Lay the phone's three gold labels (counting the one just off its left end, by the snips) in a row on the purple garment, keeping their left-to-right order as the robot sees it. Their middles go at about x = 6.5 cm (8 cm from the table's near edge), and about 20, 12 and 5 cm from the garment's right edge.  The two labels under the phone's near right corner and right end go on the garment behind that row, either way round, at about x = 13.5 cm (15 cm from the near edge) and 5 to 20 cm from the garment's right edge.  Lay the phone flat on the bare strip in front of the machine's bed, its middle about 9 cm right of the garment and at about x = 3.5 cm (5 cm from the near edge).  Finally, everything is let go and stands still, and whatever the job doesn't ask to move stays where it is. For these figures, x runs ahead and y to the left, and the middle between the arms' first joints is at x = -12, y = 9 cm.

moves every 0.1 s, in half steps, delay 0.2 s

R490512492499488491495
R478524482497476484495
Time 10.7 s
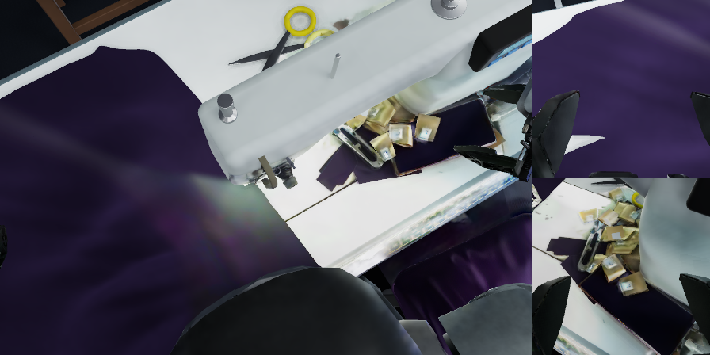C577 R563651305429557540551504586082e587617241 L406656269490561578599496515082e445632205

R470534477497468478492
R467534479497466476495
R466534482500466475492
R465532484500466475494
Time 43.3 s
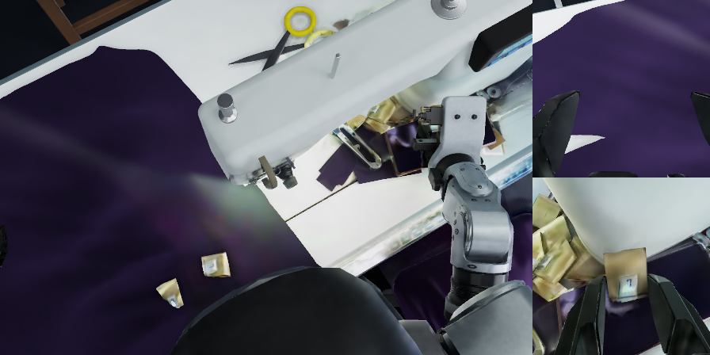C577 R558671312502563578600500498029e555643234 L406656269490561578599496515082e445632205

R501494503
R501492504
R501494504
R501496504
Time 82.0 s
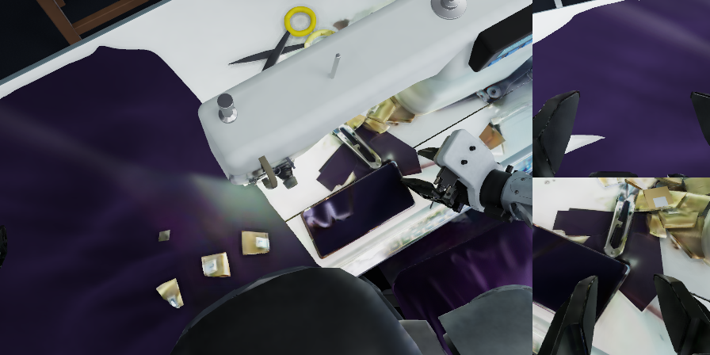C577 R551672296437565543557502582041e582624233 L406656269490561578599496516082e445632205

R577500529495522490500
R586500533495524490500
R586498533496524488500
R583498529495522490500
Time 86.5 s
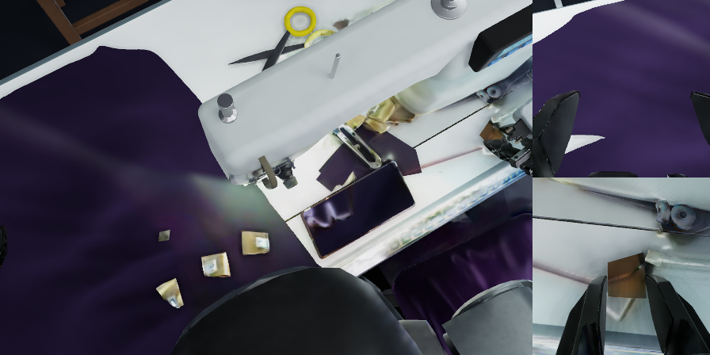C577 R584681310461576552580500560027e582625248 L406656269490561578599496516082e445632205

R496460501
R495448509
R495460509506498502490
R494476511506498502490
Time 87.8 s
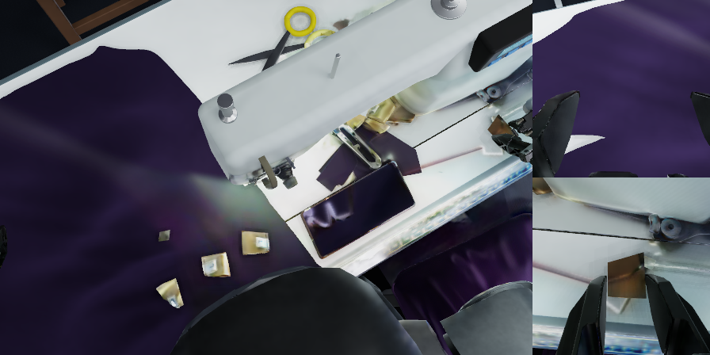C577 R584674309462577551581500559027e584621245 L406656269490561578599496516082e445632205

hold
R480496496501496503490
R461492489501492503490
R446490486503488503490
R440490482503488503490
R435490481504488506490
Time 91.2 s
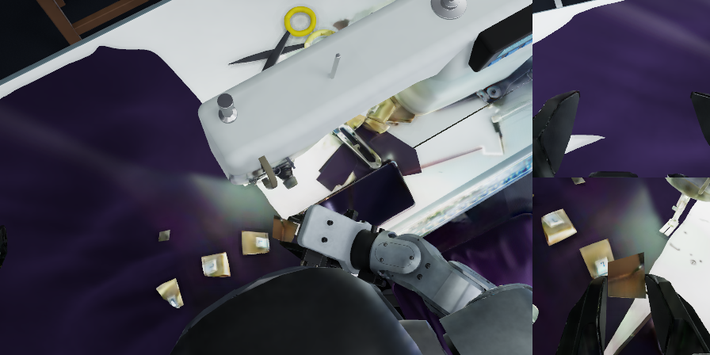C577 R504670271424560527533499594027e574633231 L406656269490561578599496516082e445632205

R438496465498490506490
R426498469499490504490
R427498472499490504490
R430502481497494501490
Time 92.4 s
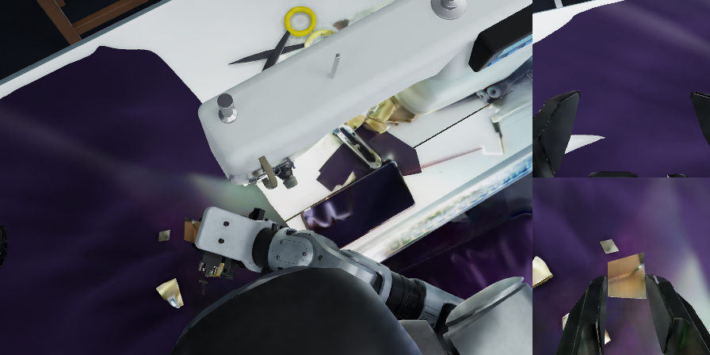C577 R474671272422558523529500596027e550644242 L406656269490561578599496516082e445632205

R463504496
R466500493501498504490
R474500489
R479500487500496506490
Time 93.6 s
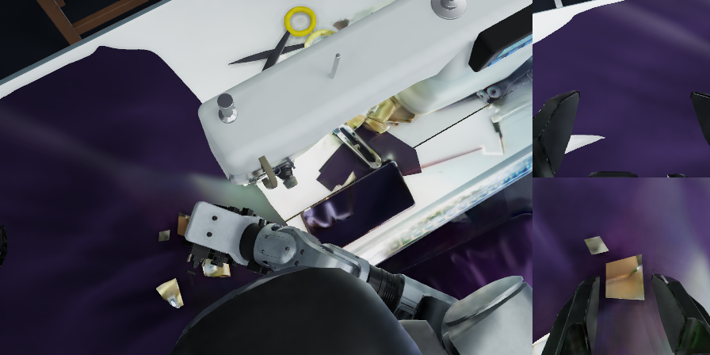C577 R471678274423558526530498595039e546645242 L406656269490561578599496516082e445632205

R483488482499494504500
R486490485
R489492490
R493494496
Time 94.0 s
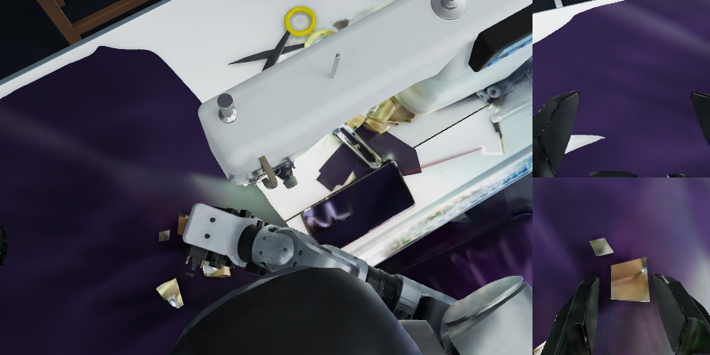C577 R470678273422558524529499596039e546645242 L406656269490561578599496516082e445632205

R496496499
R497496501
hold
hold
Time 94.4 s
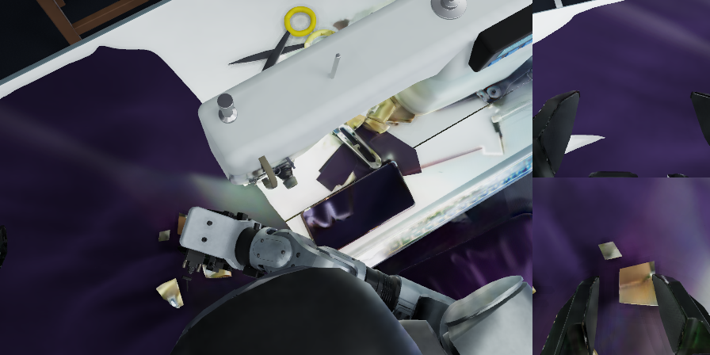C577 R470677272422557523528500596039e546645242 L406656269490561578599496516082e445632205

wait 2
R503482499
R507466498
R522462490
R540472486500498500500
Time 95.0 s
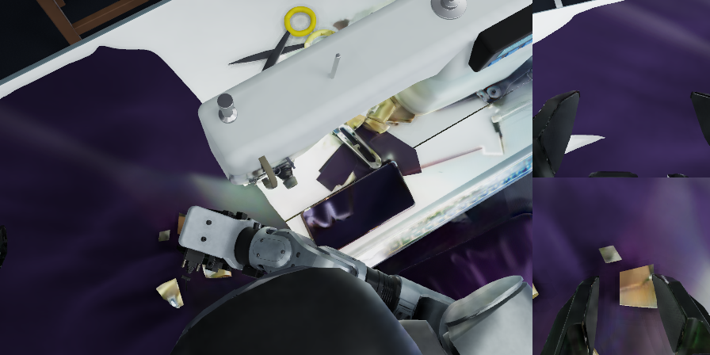C577 R469675272421557523528500596039e546645242 L406656269490561578599496516082e445632205

R554482482501496498500
R552486481
R543490485500496500500
R536492487
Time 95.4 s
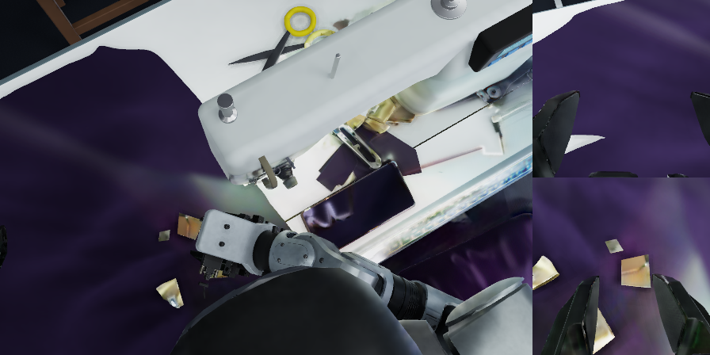C577 R477670269421557522527500596039e552644240 L406656269490561578599496516082e445632205

R529492489
R527494490502498501500
R523496493
R519498494
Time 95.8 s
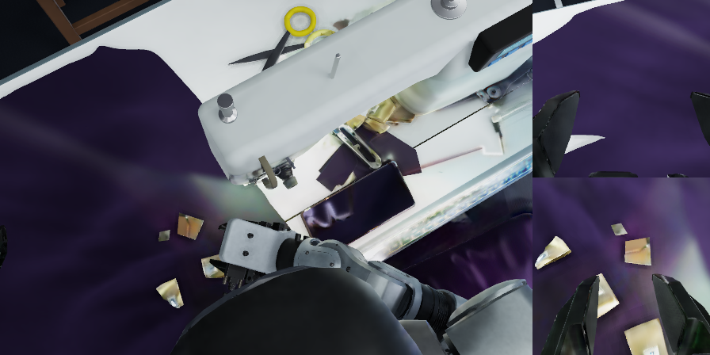C577 R482668267420557521525500597039e558643238 L406656269490561578599496516082e445632205

R519498494500498500500
R520500496
R520500496
R514500496
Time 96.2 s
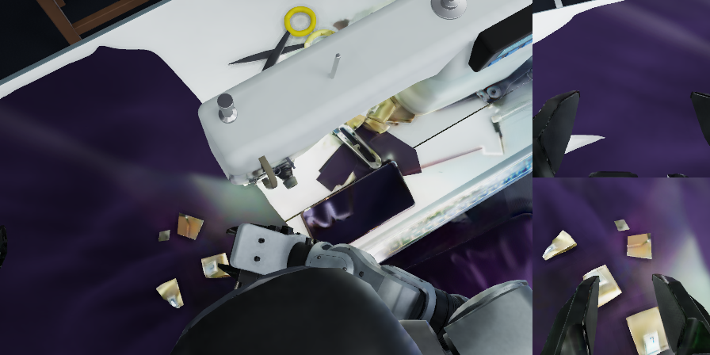C577 R485667265420556520524500597039e561641237 L406656269490561578599496516082e445632205

R509502497
R507504498
R507504498
R507506498
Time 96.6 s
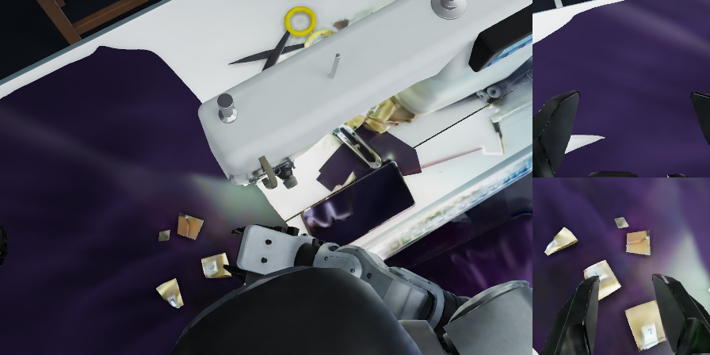C577 R486667265419556520524499597039e563641236 L406656269490561578599496516082e445632205

R509506499
R506504500
hold
hold
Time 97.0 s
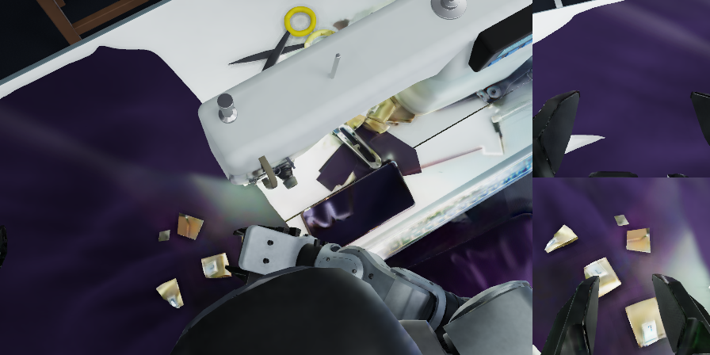C577 R487667265420556520524500597039e563640236 L406656269490561578599496516082e445632205

hold
hold
hold
hold
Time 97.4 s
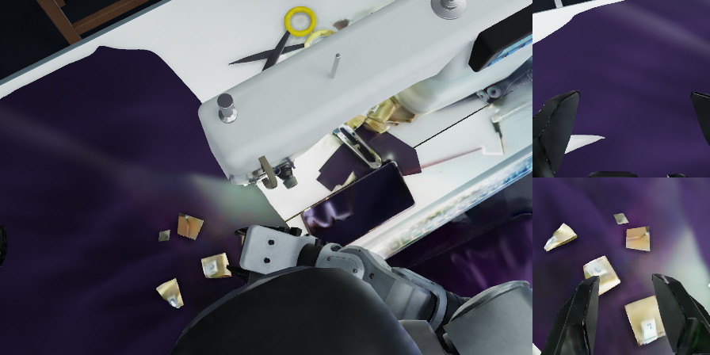C577 R487667265420556520524500597039e563640236 L406656269490561578599496516082e445632205

hold
hold
hold
hold
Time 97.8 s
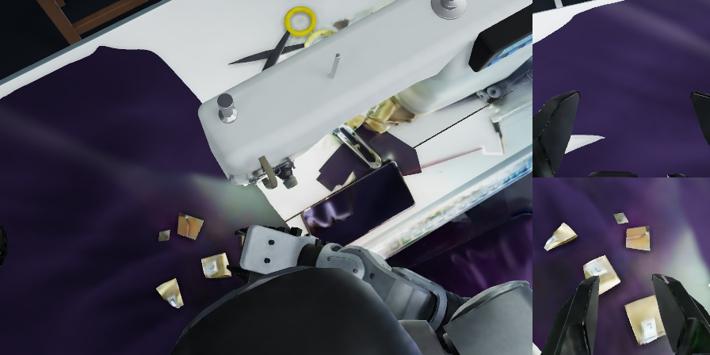C577 R487667265420556520524500597039e563640236 L406656269490561578599496516082e445632205

hold
hold
hold
hold
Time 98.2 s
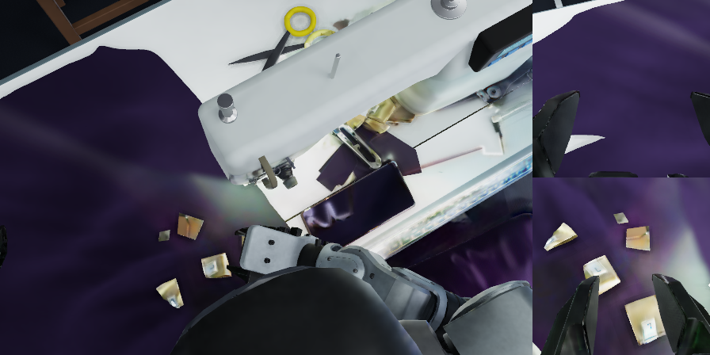C577 R487667265420556520524500597039e563640236 L406656269490561578599496516082e445632205

done
